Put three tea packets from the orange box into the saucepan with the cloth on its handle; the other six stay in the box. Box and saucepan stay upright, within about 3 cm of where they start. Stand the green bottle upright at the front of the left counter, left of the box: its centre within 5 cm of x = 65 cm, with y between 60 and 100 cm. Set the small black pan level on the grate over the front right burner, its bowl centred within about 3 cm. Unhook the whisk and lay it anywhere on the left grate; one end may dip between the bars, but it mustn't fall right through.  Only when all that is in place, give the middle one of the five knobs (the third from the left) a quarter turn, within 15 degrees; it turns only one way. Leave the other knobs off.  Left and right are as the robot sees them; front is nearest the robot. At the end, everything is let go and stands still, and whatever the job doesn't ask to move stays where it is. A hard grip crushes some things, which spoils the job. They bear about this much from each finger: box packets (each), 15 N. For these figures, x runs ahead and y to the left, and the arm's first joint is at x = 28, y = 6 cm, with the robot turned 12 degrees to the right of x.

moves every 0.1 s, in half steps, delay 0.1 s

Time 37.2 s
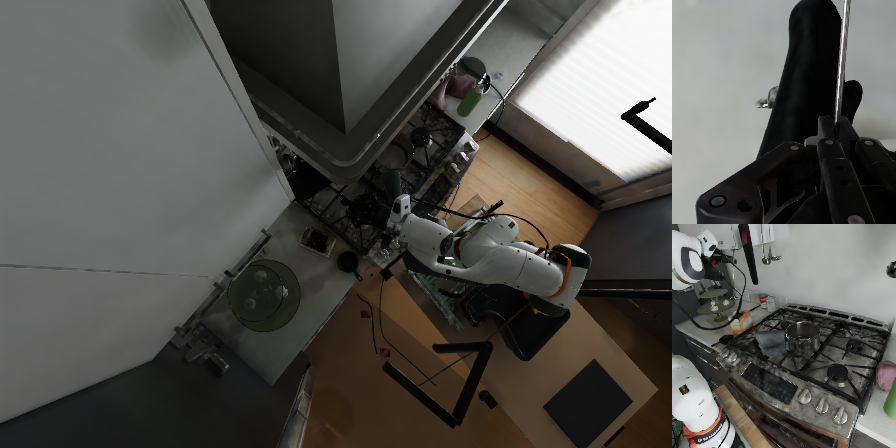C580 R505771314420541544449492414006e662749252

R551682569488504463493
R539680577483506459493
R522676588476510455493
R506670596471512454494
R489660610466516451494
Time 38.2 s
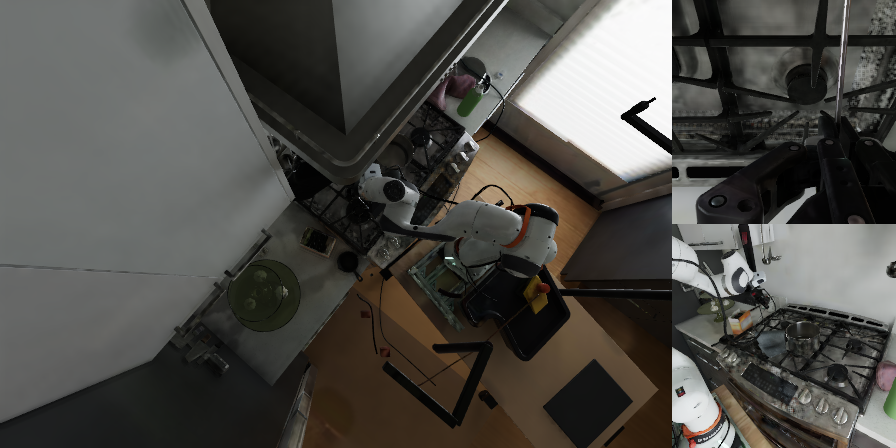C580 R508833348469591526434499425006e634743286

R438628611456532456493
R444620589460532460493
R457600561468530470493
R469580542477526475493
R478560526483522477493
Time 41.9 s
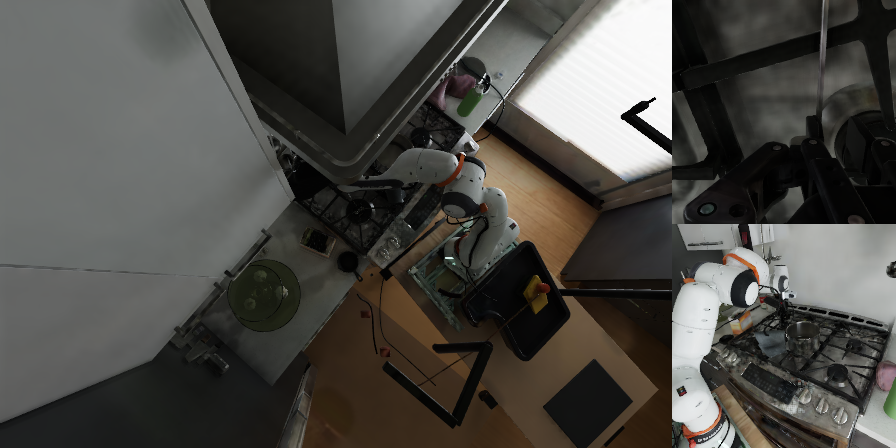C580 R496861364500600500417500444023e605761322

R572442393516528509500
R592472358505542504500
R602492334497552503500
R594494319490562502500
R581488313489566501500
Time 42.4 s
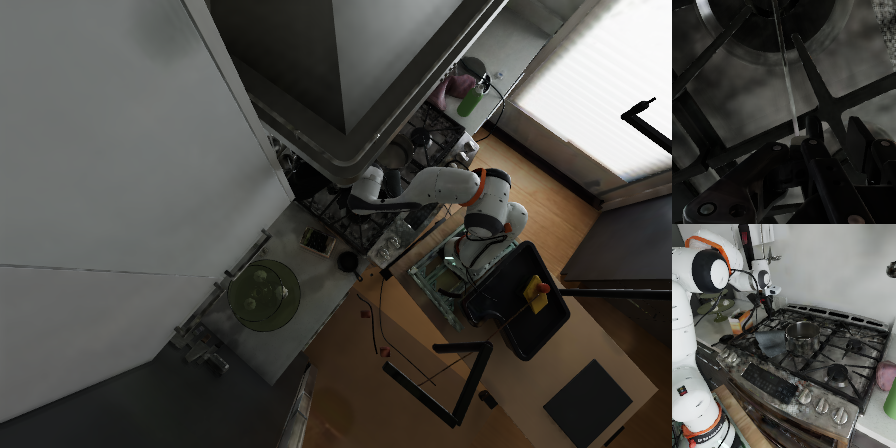C580 R508853339500600503406501467023e616748306

R539470316485570502500
R502456321483572504500
R461442335480570501500
R427434349477566502500
R413440371476558500500
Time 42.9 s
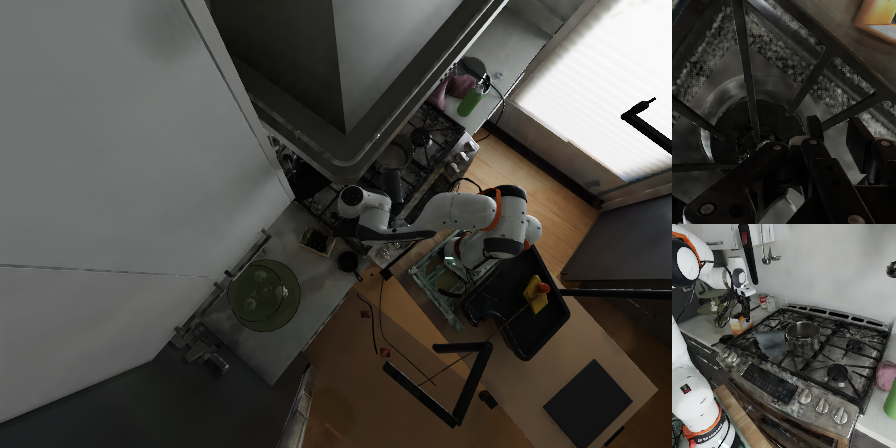C580 R507843306498600495401498511023e622744294

R405448387475552502500
R410488408476538500500
R415524421479528500500
R434548442483516498500
R443554458487508499500
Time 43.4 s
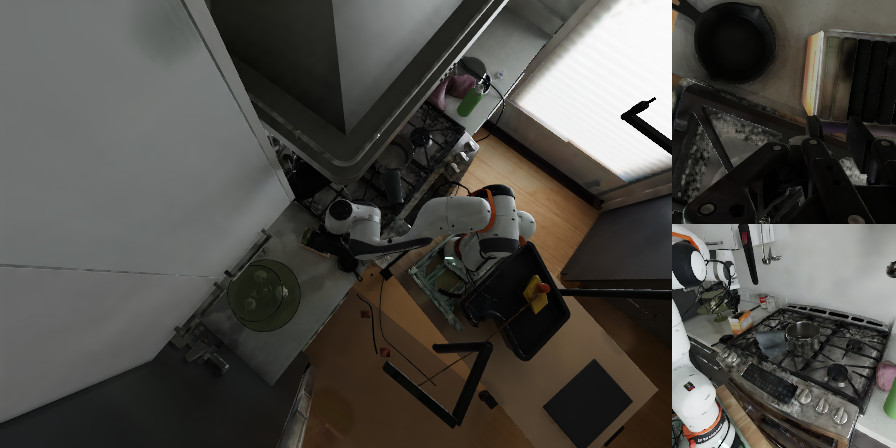C580 R495838289495599487406499534023e617746295

R456540477492504501500
R466524487493502502500
R474510490
R478504492
R481502491
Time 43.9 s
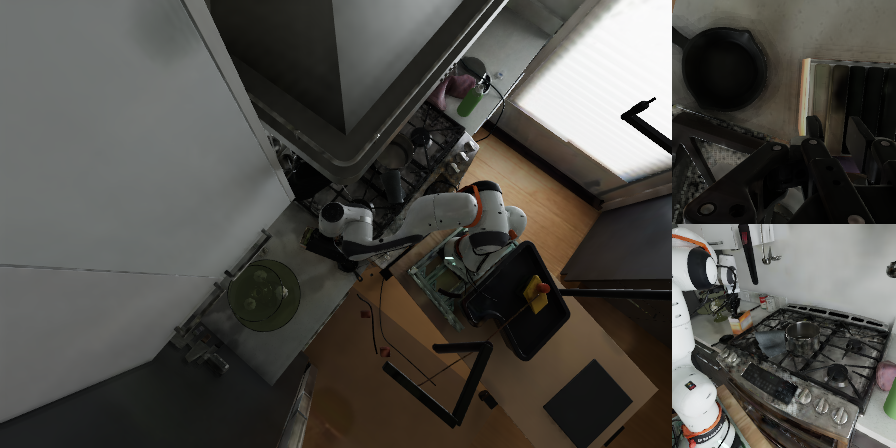C580 R491843287496599485406502535023e611749298

R482504493
R485506492
R488506495
R493504499
hold
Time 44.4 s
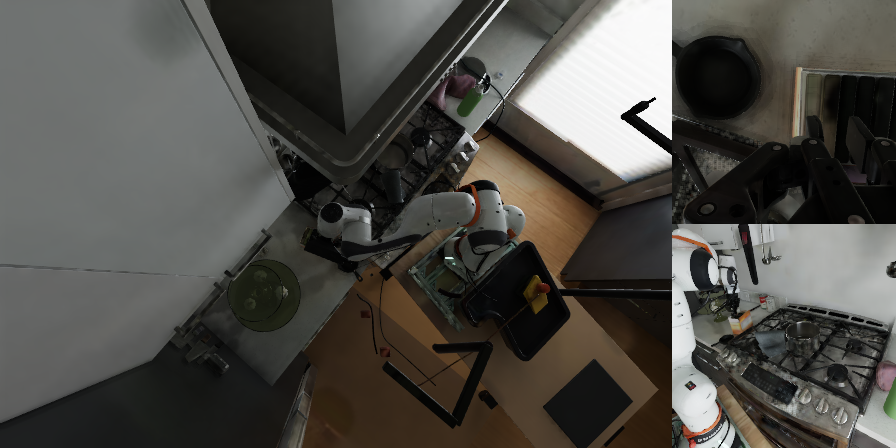C580 R489843286495598483407501536023e610749299

hold
R503498503
R503498503
R503498503
R503500503
R504500501
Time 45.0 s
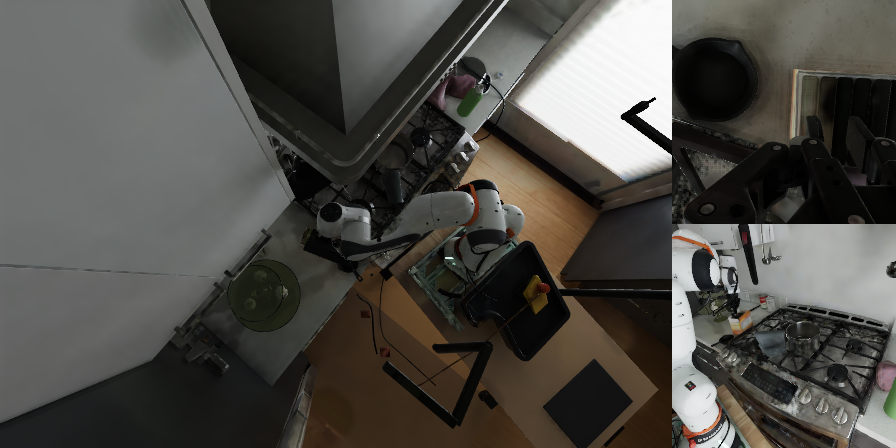C580 R489843286494598483407501536023e610749299

R504500501
R504500501
R504500501
R504500501
R504500501
R504500501
R504500501
R504500501
R503500500
R503508500503502500500
R500516500503504500500
R497524500502506501500
R493528499500508500500
R493532499500506500500
R491532498
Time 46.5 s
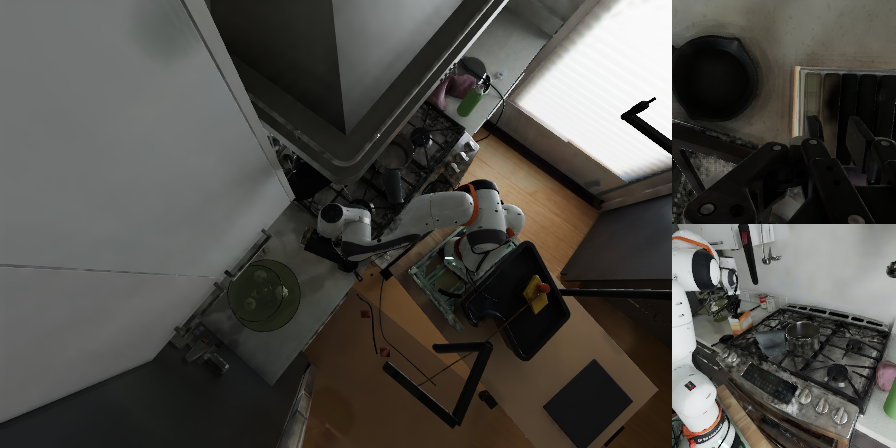C580 R490846287494599484407501538023e610750300

R489532498
R489532498
R489530498
R490530496
R490528496
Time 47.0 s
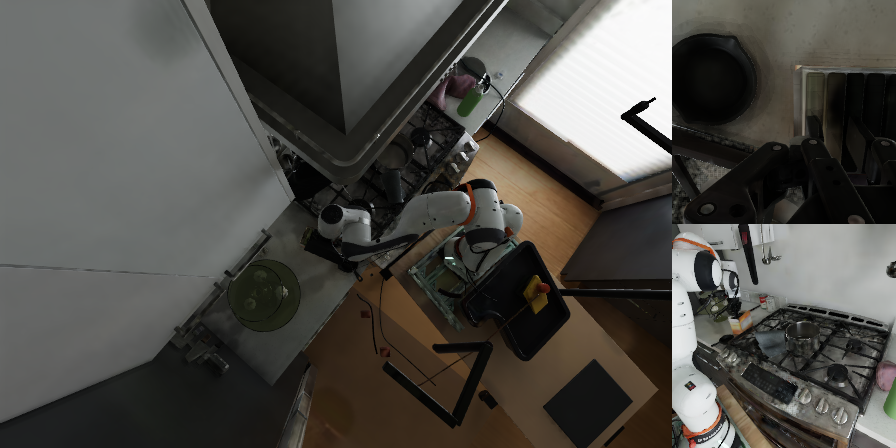C580 R489850287494599484408501538023e609750300

R490528496
R491524498499502502486
R491518498499502502486
R491516498500502500489
R494518498
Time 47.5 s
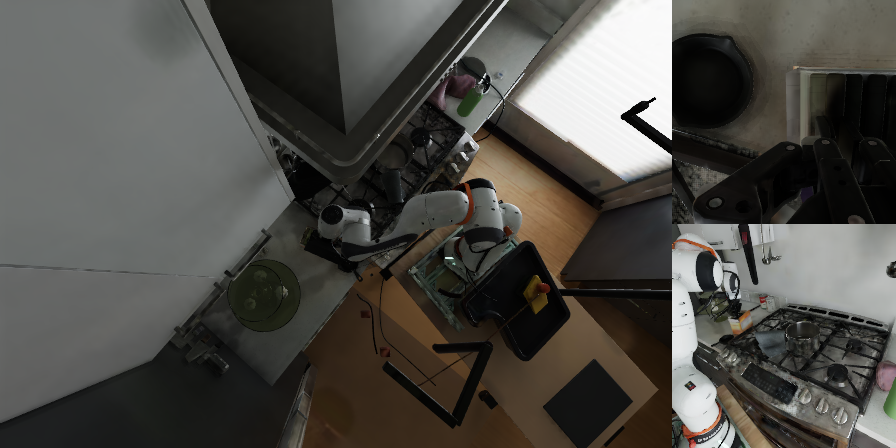C580 R489851287494599484408500539009e608751301

R494518498
R494518498
R494516498
R495516496
R497516495
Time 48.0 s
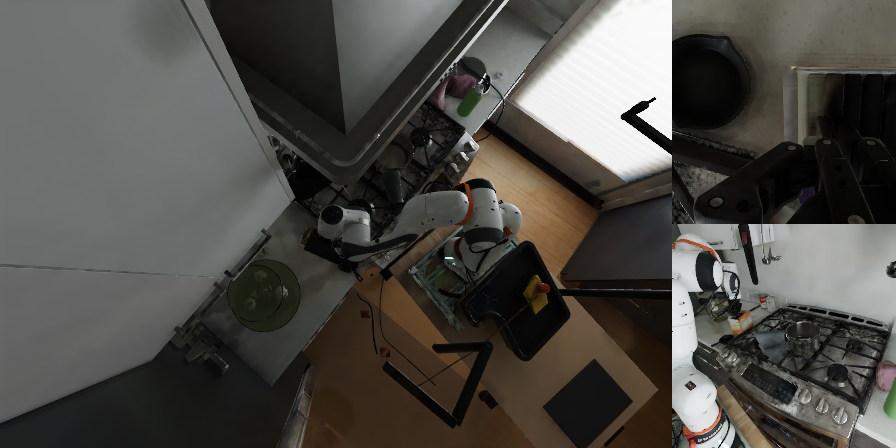C580 R488852287493599485408500539009e609750300

R497516495
R498516496
R498516496
R498516496
R498516496
R498516496
R498516496
R498516496
R498516496
R498516496
R498516496
R498516496
R498516496
R498516496
R498516496
R498516496
R498516496
R498516496
R498516496
R500508494
R501500496
R502490494
R502480494
R504450495
R505418494
R505380494
R505350491
R506342490
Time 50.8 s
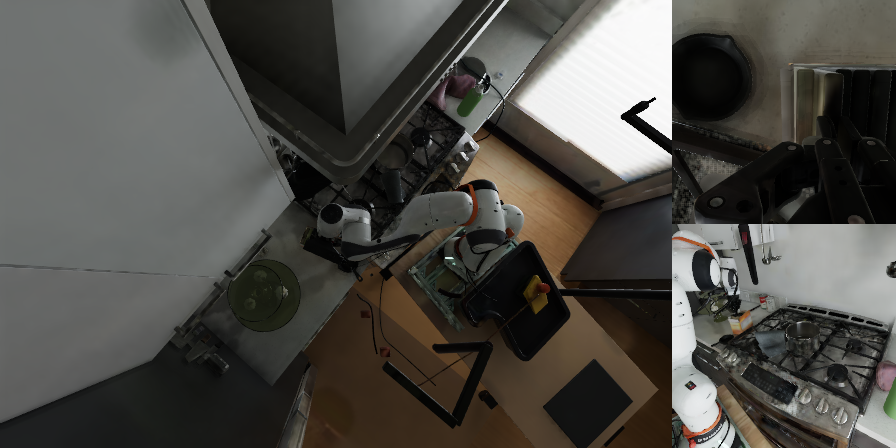C580 R488841288493599486408499539009e611749299

R508346488
R508380488
R505412488493498499500
R503448487493500499500
R502470489493498496500
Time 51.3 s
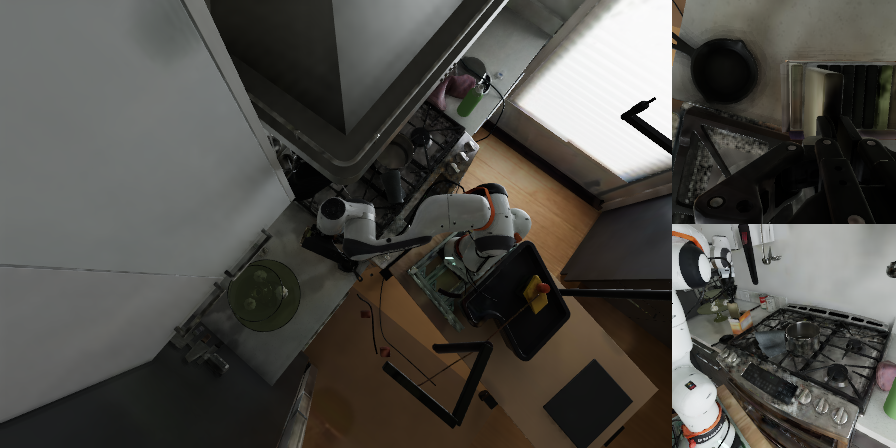C580 R489821288492599487408498540009e615747296

R504480490493498496500
R504482490493498496500
R501484490493500499500
R501484490493500499500
R499486492494498498500
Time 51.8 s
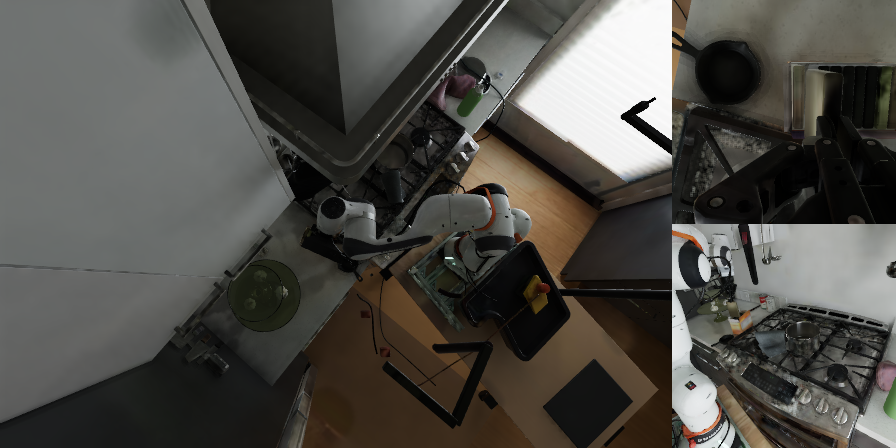C580 R489820287493599486408499540009e615747296

R501488496
R498494499
hold
R496504499
R498506499
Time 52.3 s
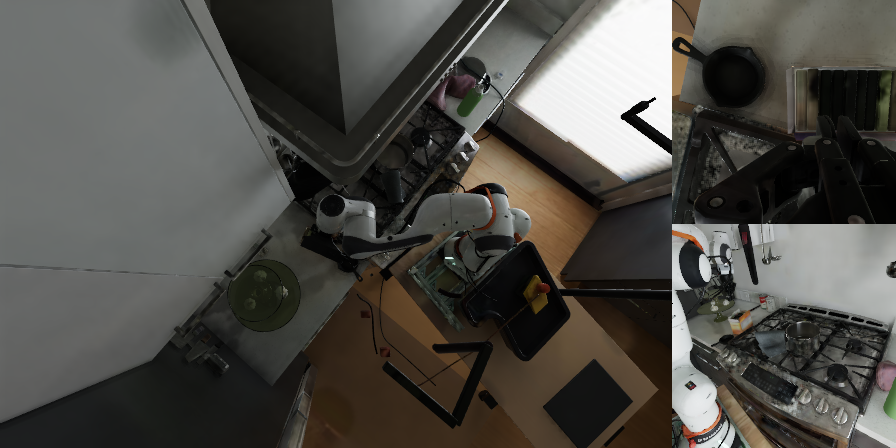C580 R489818286494599484408501540009e615747296

hold
hold
hold
hold
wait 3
R500516500497502503513
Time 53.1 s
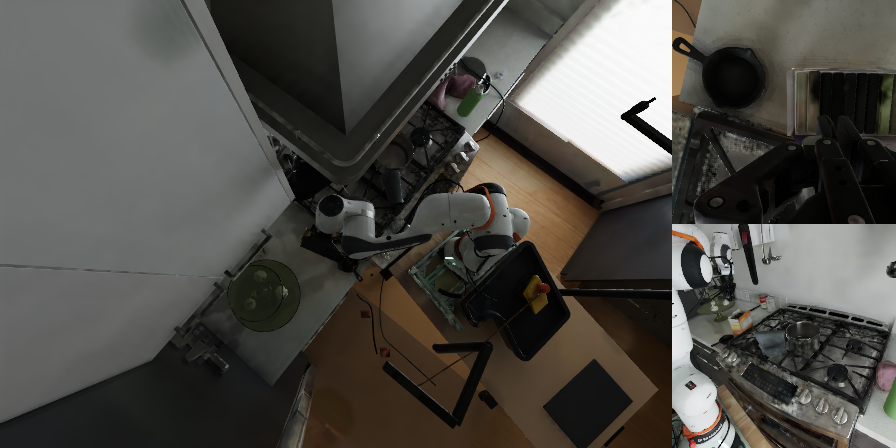C580 R489819286494598484408501539009e614747296

R500534500493502505513
R496568499488502508510
R497598500484500510500
R499616502481502510500
R499622504481502510500
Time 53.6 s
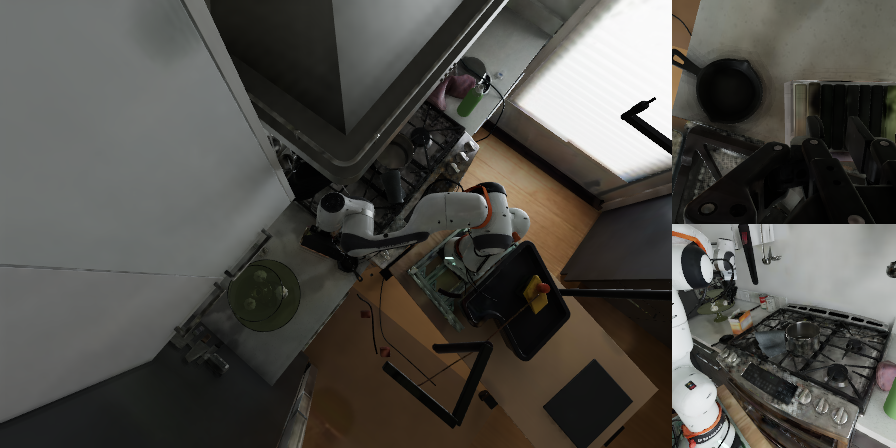C580 R488829285491596475408501538022e613748297

R500600506485502508500
R502576504491502508500
R503552503495502506500
R504536501
R504530501
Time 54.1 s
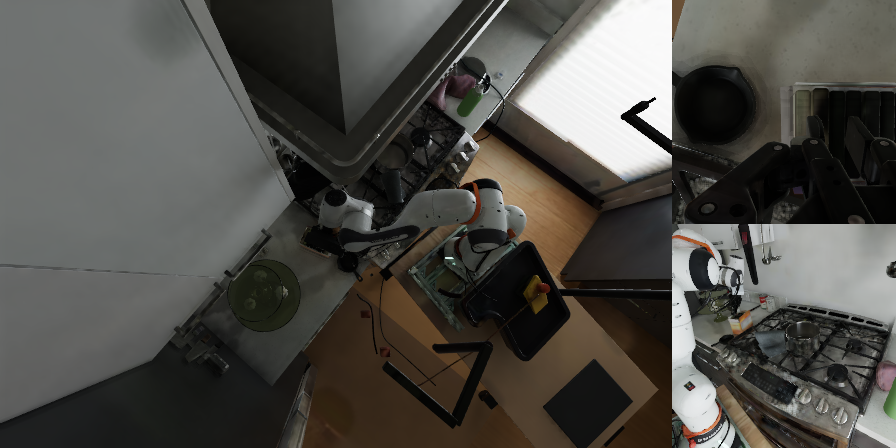C580 R487843285488594468408502538022e611749300

R504530501
R503530503
R503532503
R503530503
R503528503
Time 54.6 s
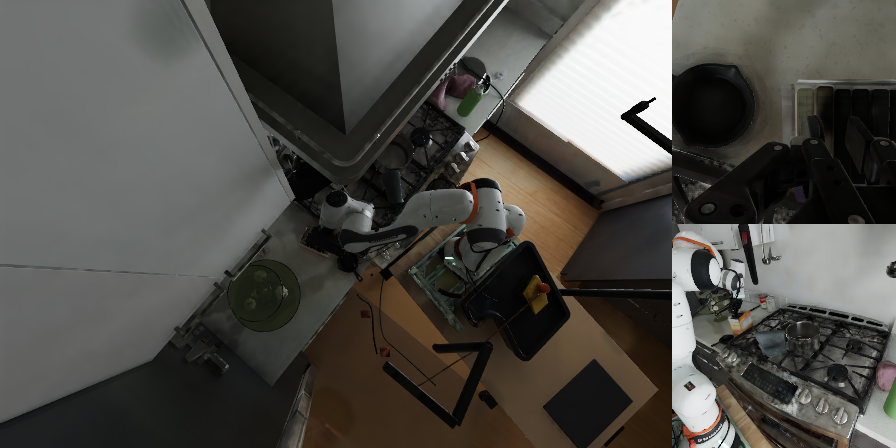C580 R488847285488594468408502539022e611749301

R502528501
R502528501
R502528501
R503528503
R503526503
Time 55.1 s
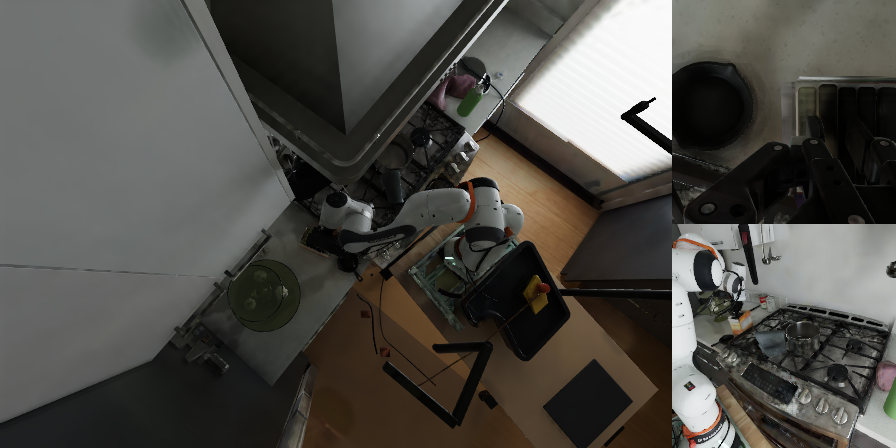C580 R488850285488594467408502539022e610750301

R503526503
R503522503503500503485
R504518501503500503485
R504518501504500501489
R506520500
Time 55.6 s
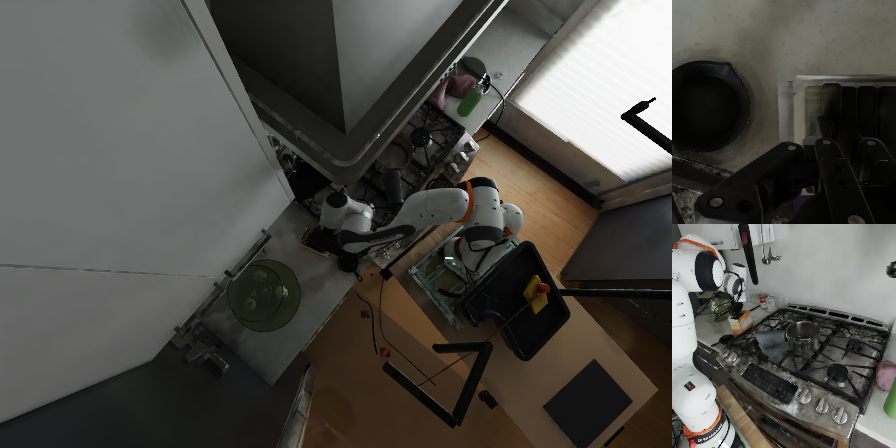C580 R487851285487594467408501539007e609750302

R506518500
R506518500
R507518501
R508518499
R511518499
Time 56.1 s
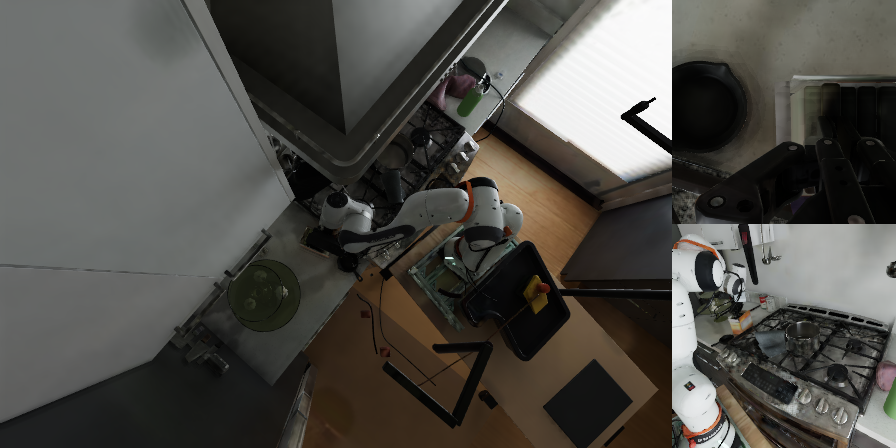C580 R487851286486594468408500539008e610750301

R511518499
R511518499
R511510499
R513500498
R514490499
R514480499
R514448499
R514418499503500500500
R514382499
R514356499503502503500
R513346501
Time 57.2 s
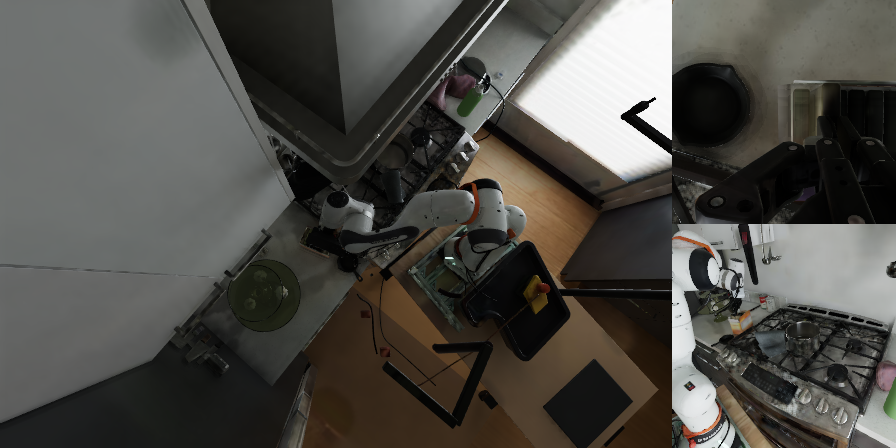C580 R487840285486594469407498538008e613748299

R514348502502504501500
R514378502
R511408502
R510446501497506497500
R509470502497506497500
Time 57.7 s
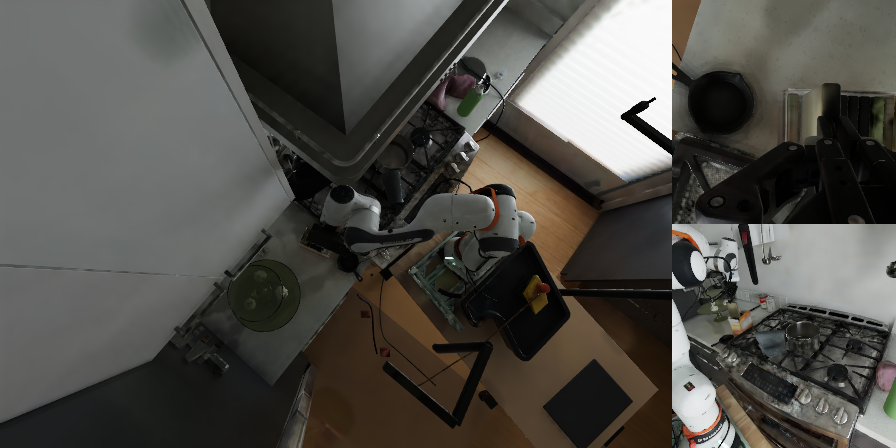C580 R488820285483594471407495537008e618745295

R509482502495506496500
R509484502495506496500
R508484499497506497500
R508484499497506497500
R507484498
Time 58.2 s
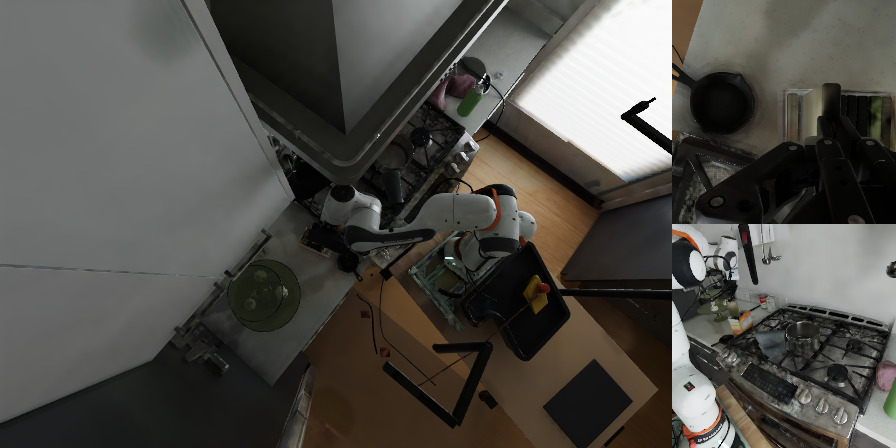C580 R488820286484594470408496538008e619745294

R506486500
R504492498
R501496498
hold
hold
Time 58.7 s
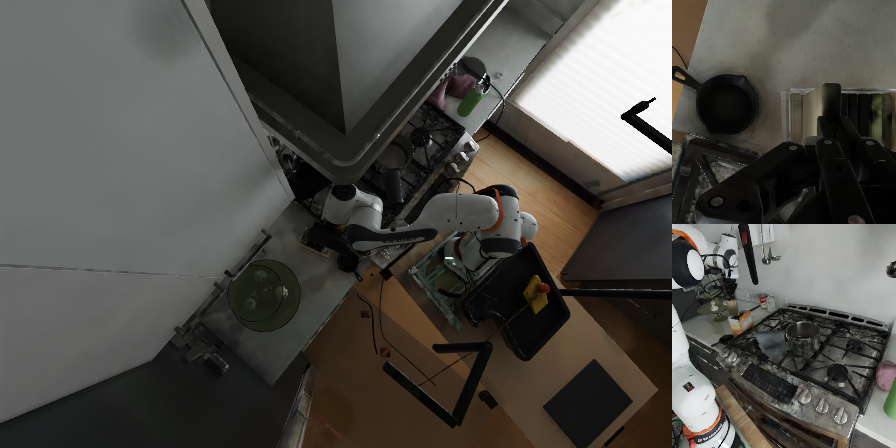C580 R489818286484594470408497540008e620745294

hold
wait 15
R517498499503502500500
R533496499505504497500
R583488506512510495500
R628478511519516490500
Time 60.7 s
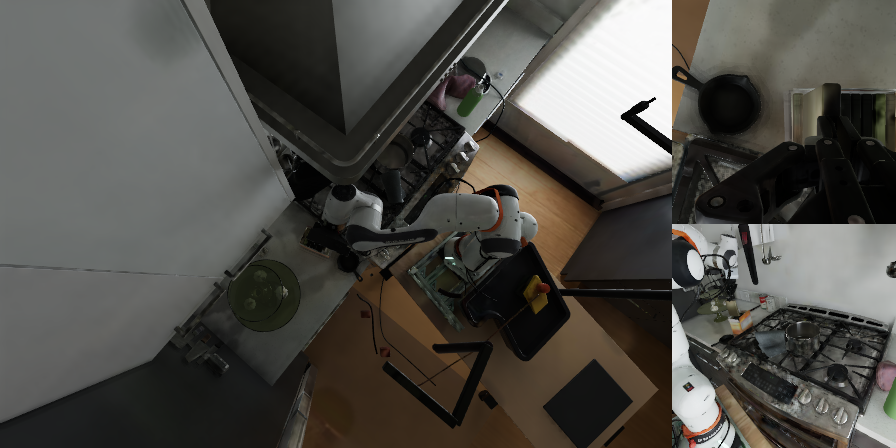C580 R491818285485594471408498540008e623744291

R664462540518516492500
R683448564515516495500
R680440598506510500500
R668438620496502505500
R651444634491496508500
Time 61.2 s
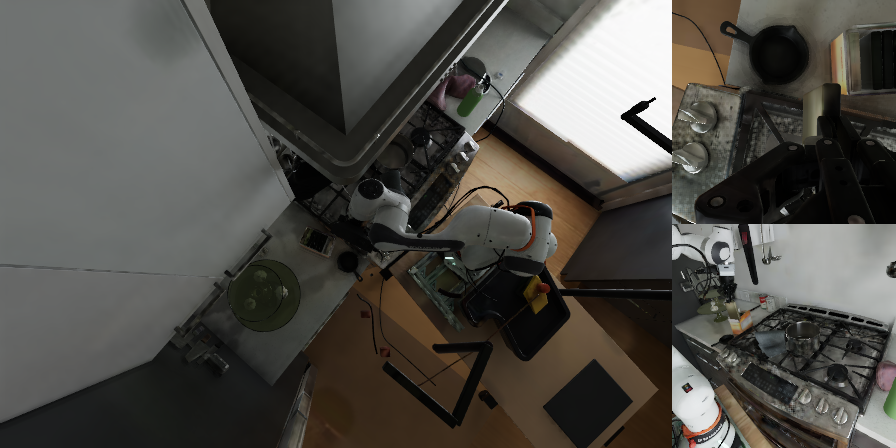C580 R518810297489597478411500546008e640741279

R637450638486492509500
R621460641486490507500
R609466640486490507500
R595474647490492505500
R583478655493492505500
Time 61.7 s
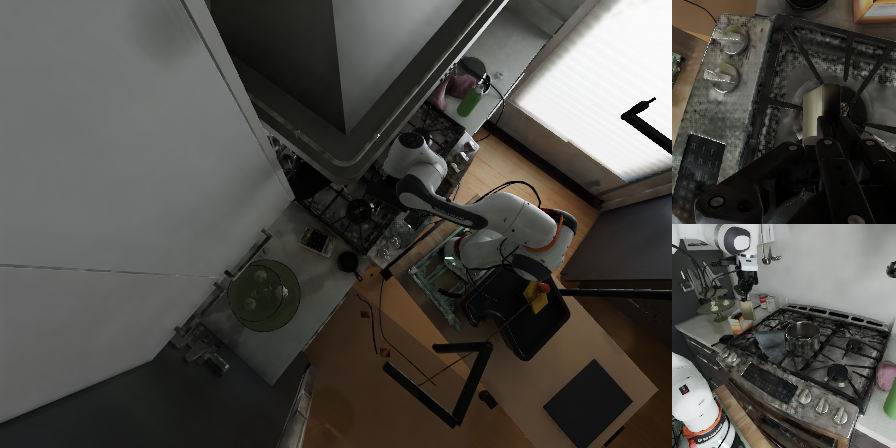C580 R542803326486594470410501544008e648740277

R575480664499492502500
R568484671500490500500
R565488678498490499500
R562488681500490497500
R560492677500492497500
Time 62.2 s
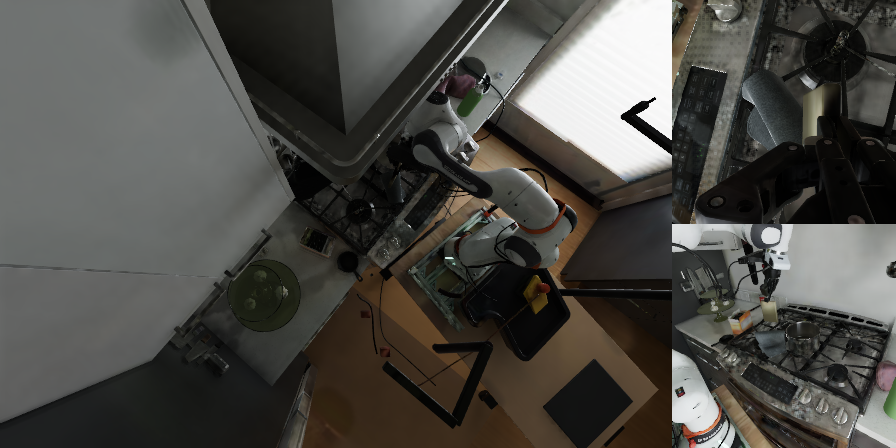C580 R557801356484594469410499543008e645740286

R555494671500492497500
R546514641500492497500
R536532617500492497500
R524574579498492496500
R515604553501492496500
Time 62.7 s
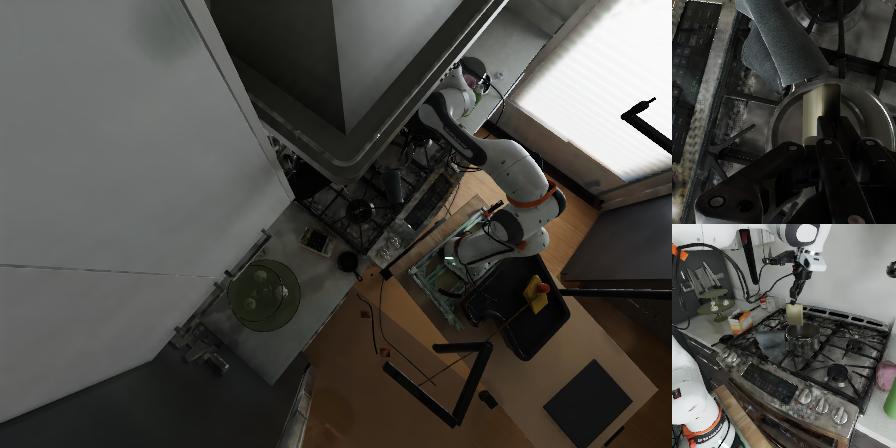C580 R566805381485593468409499542008e638741300

R506630532503494497500
R505644518504494498500
R508628507504496498500
R507606501504496498500
R506576500506496500500
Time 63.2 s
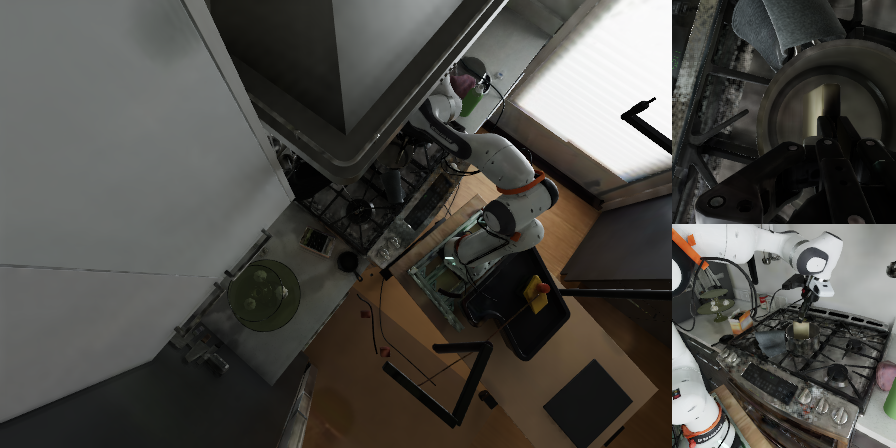C580 R566829385486593466409502541008e635743306

R504556501506496500500
R503542503507496501500
R500536503506496502500
R500526503504494501500
R500516503504496501500
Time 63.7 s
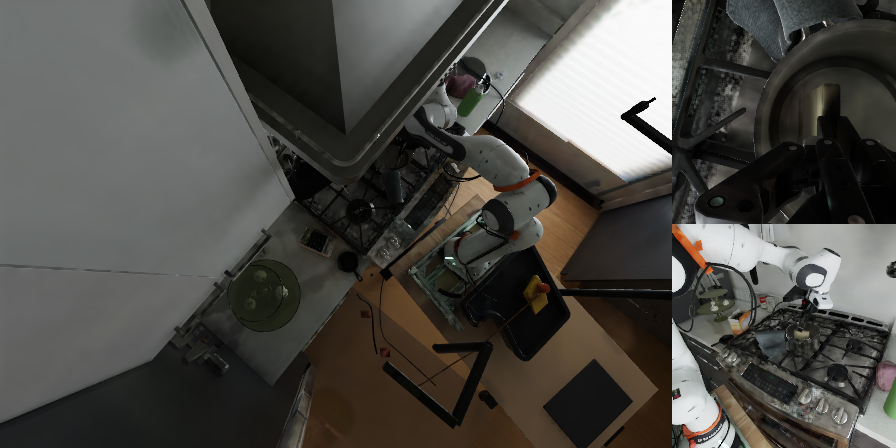C580 R567838384487593467409501541008e634743307

R499508504504496501500
R498504506504496501500
R497504503504496501500
R497504503504496501500
R497504503
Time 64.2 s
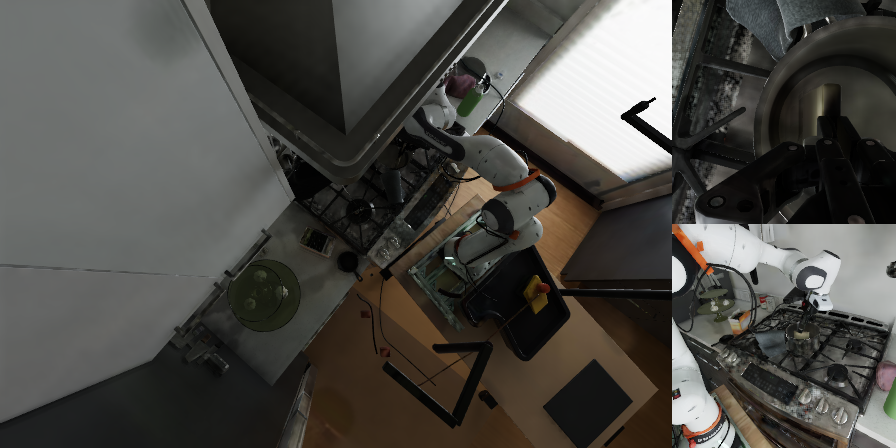C580 R566839385487594467408501540008e634743307

hold
R503502503
R506502502
R507500501
R506500500
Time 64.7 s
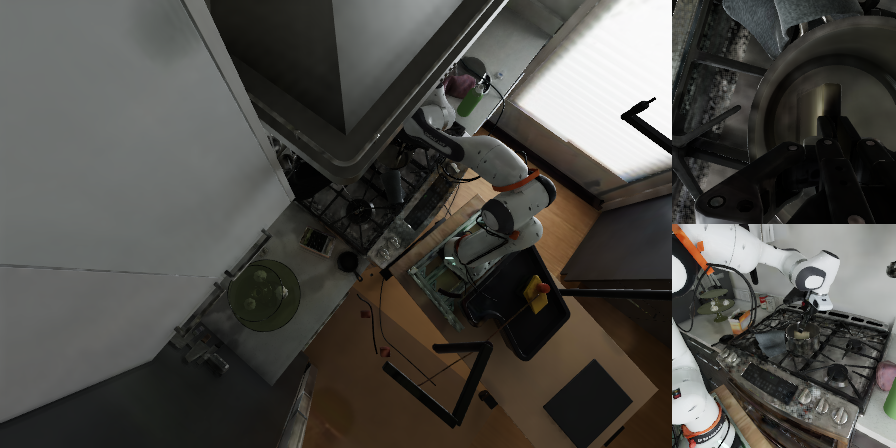C580 R566839385487594468408500539008e634743307

hold
hold
hold
R501500498500500500514
R501498498500500500514
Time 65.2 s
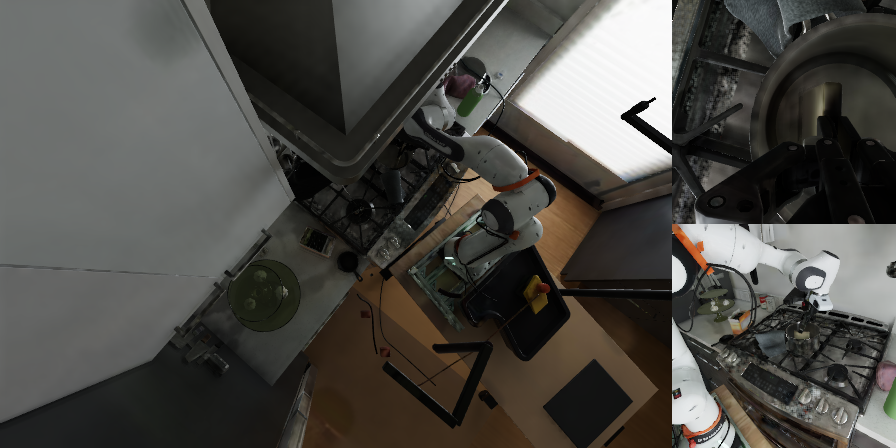C580 R566839385487594468408500539010e634743307

R501498498500500500512
hold
hold
hold
hold
hold
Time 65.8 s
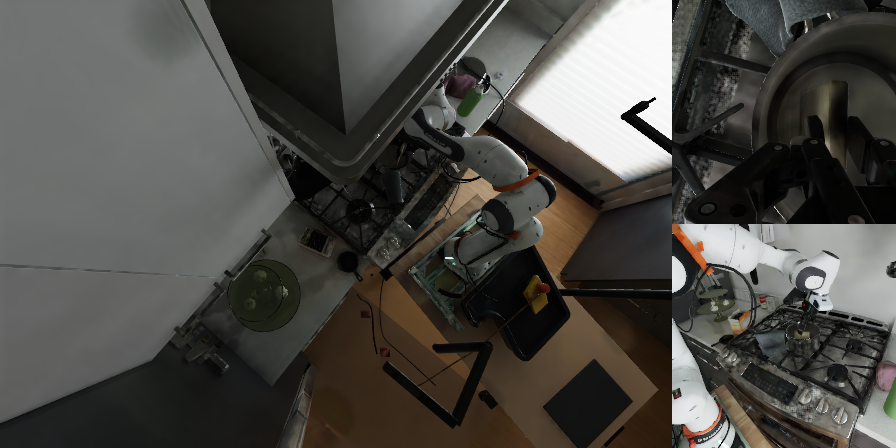C580 R567839385487594468408500539022e634743307

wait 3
R498482499
R498464499
R497432492
R495406485
R486414458503502497500
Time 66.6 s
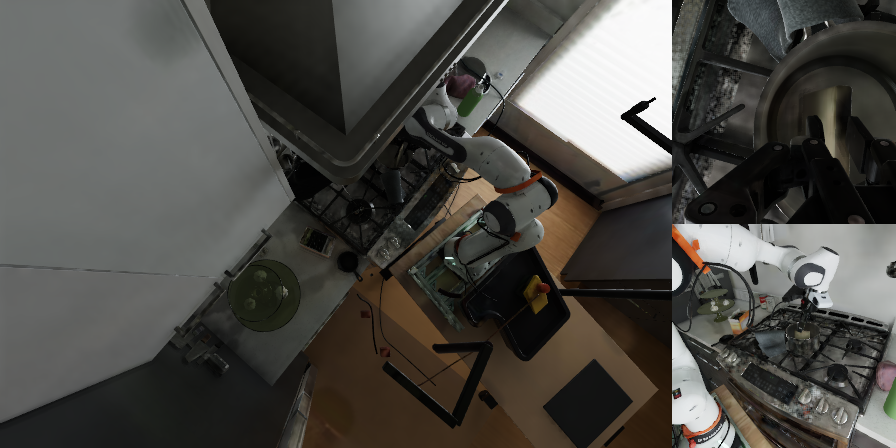C580 R566833384486594469407499538022e636742303

R476430434507504495500
R460462385509504492500
R451488346514504491500
R447504321516504490500
R449510312519506490500
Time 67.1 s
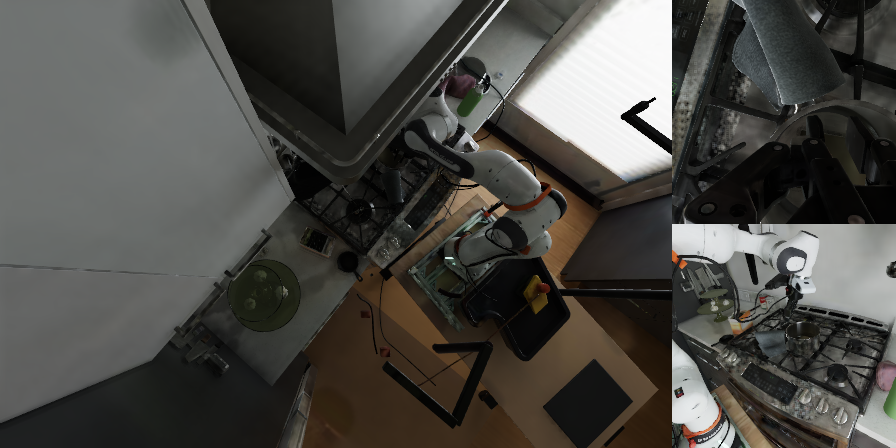C580 R557824364489596474407499537022e642741291

R453510313521508492500
R455510317522508493500
R453510323521508494500
R446510325520508496500
R426514335514508499500
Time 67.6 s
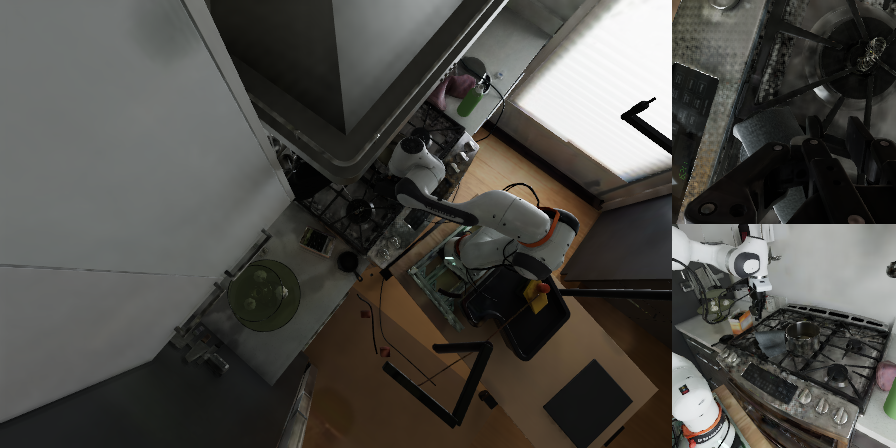C580 R547826328494599486407499536022e650741275

R408516340507508501500
R382520355497508503500
R362524366490508505500
R339528380482508505500
R318528389476508506500
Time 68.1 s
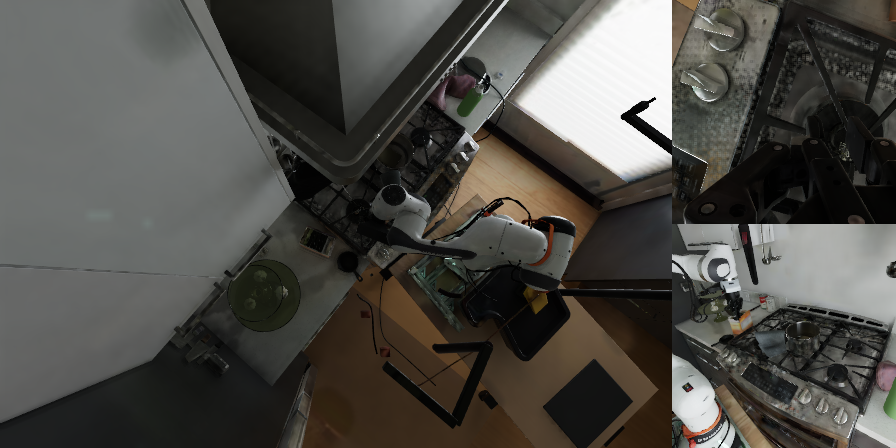C580 R529829300492599492407495536022e647742273

R297528416473506503500
R283528438475506502500
R283526472479506500500
R287526492483506498500
R317538502484506497500
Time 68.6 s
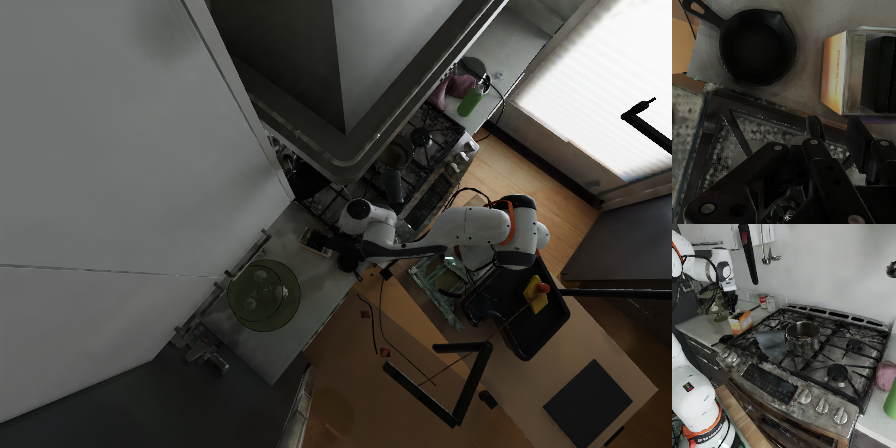C580 R498834290489598486407494536022e625744289

R346548503486506498500
R391552500487508497500
R426548499489508498500
R450528499491508498500
R467508501494508500500
